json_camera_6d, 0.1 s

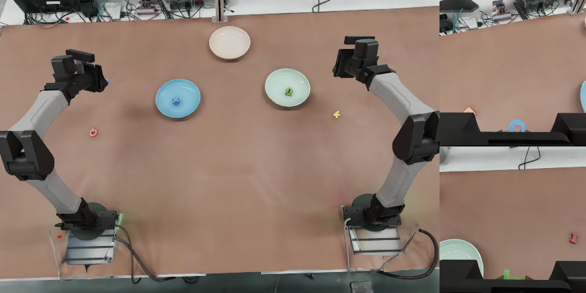R 473 -302 1049, -2 -49 87, 100 -1 1, 29. L -474 -254 1056, 21 -49 85, 97 24 -10, 31. Camera 1023, -3 -36 -93
{"right": {"position": [0.473, -0.302, 1.049], "rotation": [-0.006, -0.870, -0.492, 1.000, -0.015, 0.013], "gripper": 0.029}, "left": {"position": [-0.474, -0.254, 1.056], "rotation": [0.155, -0.839, -0.521, 0.966, 0.239, -0.098], "gripper": 0.031}}

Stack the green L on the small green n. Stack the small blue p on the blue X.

{"right": {"position": [0.398, -0.287, 1.053], "rotation": [-0.181, -0.883, -0.433, 0.972, -0.228, 0.059], "gripper": 0.026}, "left": {"position": [-0.398, -0.256, 1.059], "rotation": [0.208, -0.855, -0.475, 0.942, 0.305, -0.138], "gripper": 0.028}}
